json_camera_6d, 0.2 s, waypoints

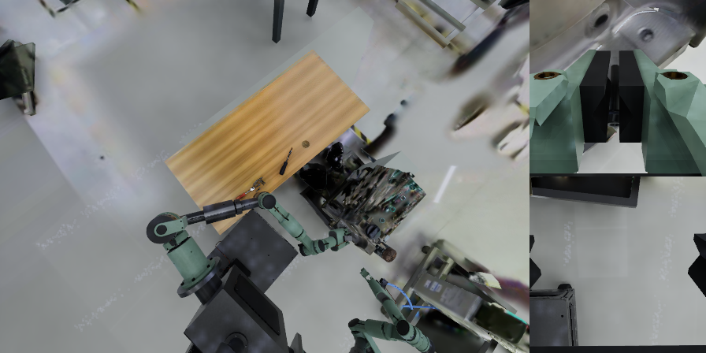R 562 532 990, 17 -6 98, 72 69 -8, 75. L 474 330 1043, 70 7 71, 5 99 -15, 5. Camera 1191, 0 -14 -99
{"right": {"position": [0.562, 0.532, 0.990], "rotation": [0.673, -0.722, -0.159, 0.720, 0.689, -0.084], "gripper": 0.075}, "left": {"position": [0.474, 0.330, 1.043], "rotation": [0.710, -0.136, -0.691, 0.046, 0.988, -0.147], "gripper": 0.005}}

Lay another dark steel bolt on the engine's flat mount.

{"right": {"position": [0.562, 0.532, 0.990], "rotation": [0.672, -0.723, -0.160, 0.720, 0.688, -0.084], "gripper": 0.075}, "left": {"position": [0.476, 0.330, 1.043], "rotation": [0.713, -0.130, -0.689, 0.042, 0.989, -0.142], "gripper": 0.000}}
